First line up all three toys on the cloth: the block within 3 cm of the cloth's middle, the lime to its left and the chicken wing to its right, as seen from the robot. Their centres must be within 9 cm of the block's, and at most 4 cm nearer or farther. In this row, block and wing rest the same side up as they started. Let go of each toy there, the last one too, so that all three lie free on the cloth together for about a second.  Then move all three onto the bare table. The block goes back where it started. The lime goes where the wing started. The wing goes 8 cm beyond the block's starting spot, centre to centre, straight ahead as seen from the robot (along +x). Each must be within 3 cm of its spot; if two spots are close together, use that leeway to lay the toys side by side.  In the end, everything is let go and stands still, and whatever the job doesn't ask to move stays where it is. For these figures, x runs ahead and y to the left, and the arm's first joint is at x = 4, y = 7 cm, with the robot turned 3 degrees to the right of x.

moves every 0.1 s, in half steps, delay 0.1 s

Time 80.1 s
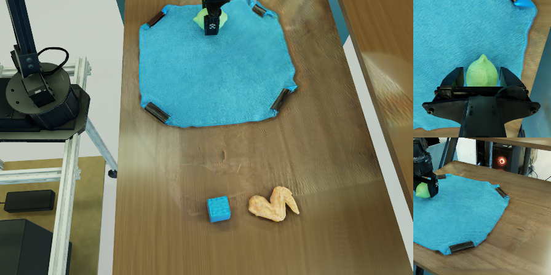C563 R499631377501600501494499600053

R500500500500500500488
R502500501500500500488
R500500500500500500488
R500498500500500500488
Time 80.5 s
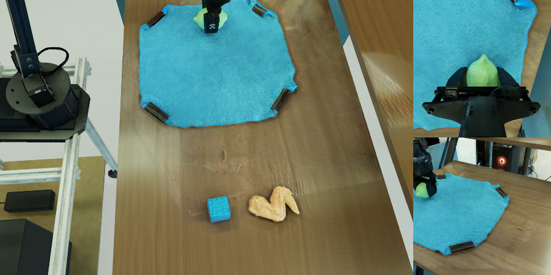C563 R499631377501600501494499600043

R500500500500500500494
R500500500500500500494
R500478500500500500494
R500460500500500500504
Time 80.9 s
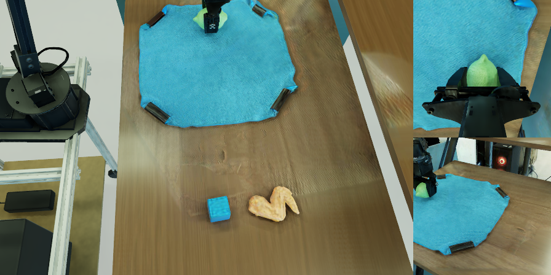C563 R499631377501600501494499600043

R504444474501498498500
R509434451502496497500
R512446432503496495500
R516468421
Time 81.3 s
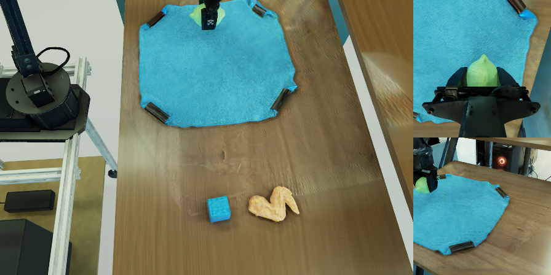C563 R498624372499600500491500600043

R511480417501500498500
R505486442
R505490442
R506492430501498498500
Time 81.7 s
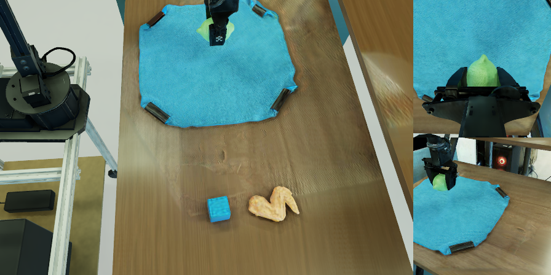C563 R501621360501600500490500600043

R506492419
R505492439
R505492442501502498500
R507492432501496498500
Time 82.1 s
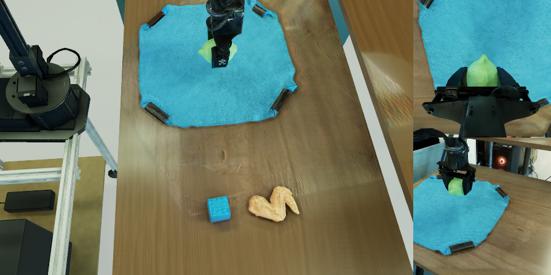C563 R502620347500600499489501599043

R506492419
R504494441
R505494442501502498500
R506492433
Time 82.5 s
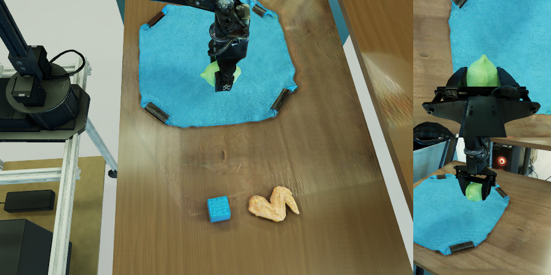C563 R502620335500600499486501599043

R507492420501500498500
R505492442
R505496442
R506498433503498499500
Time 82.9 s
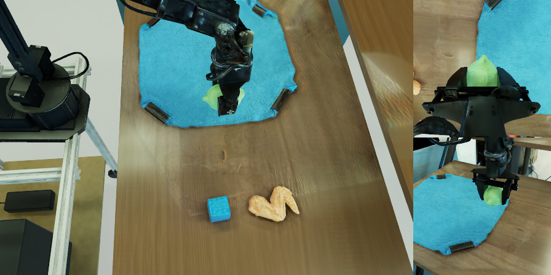C563 R503620324501600498484502599043

R507498420503498499500
R505502416
R504506418502502501500
R502506436
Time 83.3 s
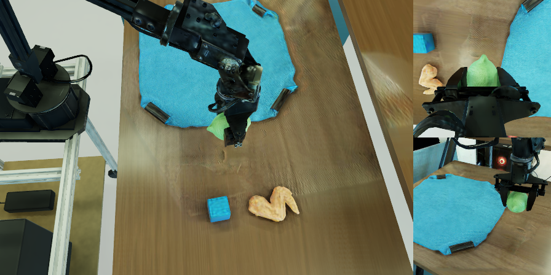C563 R505620309502600497481503598043

R502514444
R502518452503498499500
R502518459
R502522473
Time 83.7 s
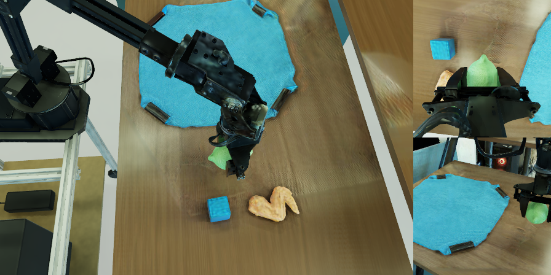C563 R505623300499600497480502598043

R503522488
R502522497
R501518498
R502512501
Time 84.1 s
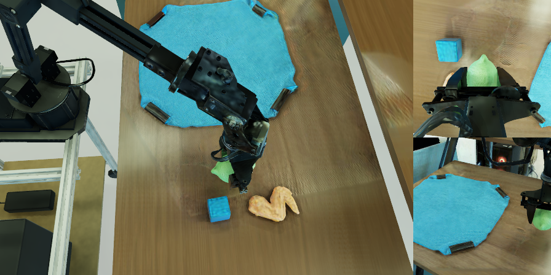C563 R506626297501600496480504598043

R500512500
R500514500
R500516500
R499516502
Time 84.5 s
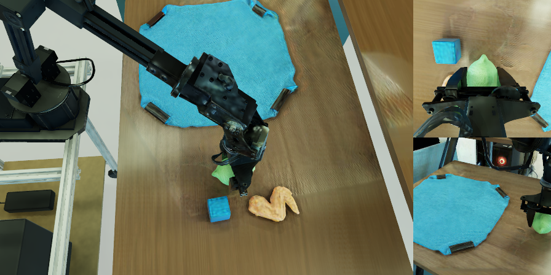C563 R507629297501600496480504598043

R499510502
hold
hold
hold
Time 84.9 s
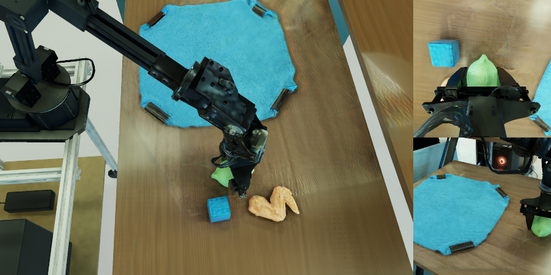C563 R506631297501600497480503598043

hold
hold
R499498497500500500514
R499498497500500500513
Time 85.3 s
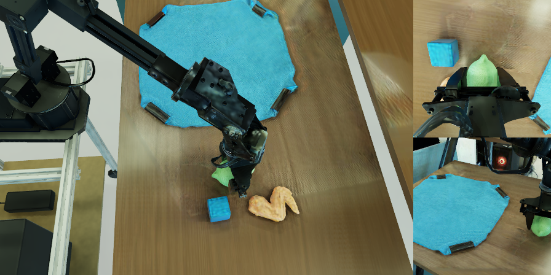C563 R506631297501600498480503598044

R500480500500500500509
R500460500
R498436503
R499416506
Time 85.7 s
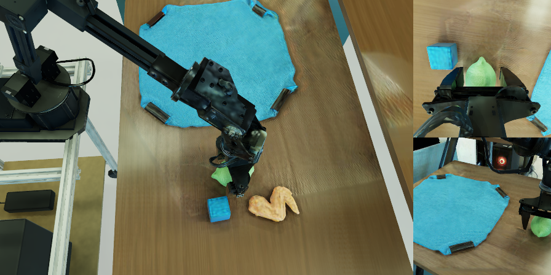C563 R505629297498600499480500598055

R496412510
R493420515
R493430515
R494436513
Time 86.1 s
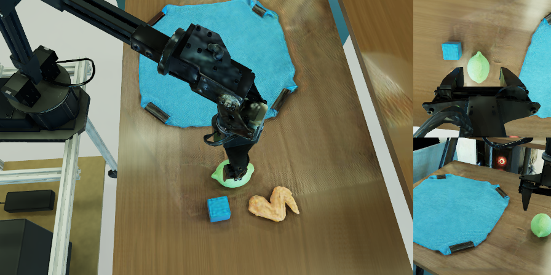C563 R503615298498600499480500598055

R496448514
R497458512
R499472509
R501484506
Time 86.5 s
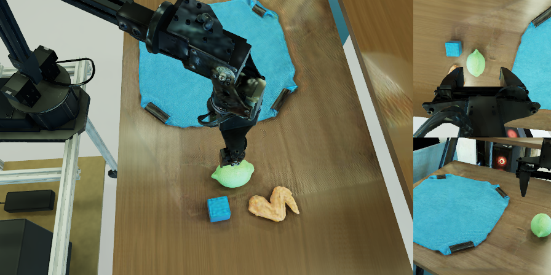C563 R502608300499600499479501598055

R500490504
R500490504
R501490506
R501488506
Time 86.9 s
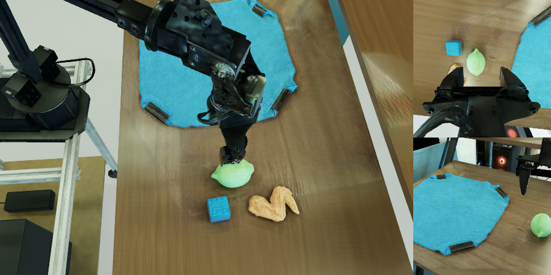C563 R502607300499600499479501598055

R500488504
R500490504
R500490504
R500490504
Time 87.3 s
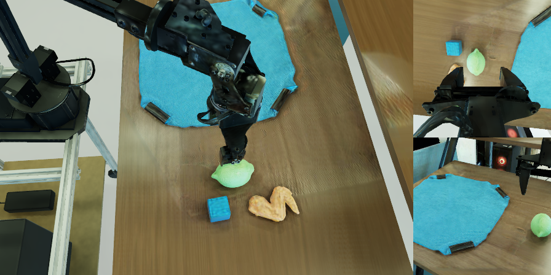C563 R502607300500600499479501598055

R500490504
R500490504
R500490504
R501490506
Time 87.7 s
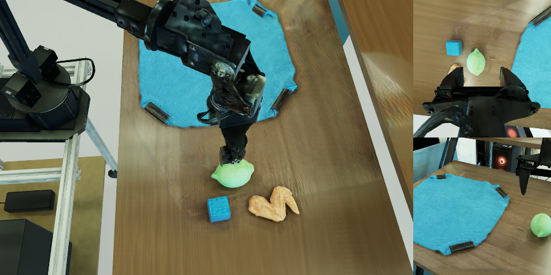C563 R502607300500600499479501598055

R500492504
R500490504
R500490504
R501490506
R501490506
R501492506
R501490503
R500490504
R500490504
done
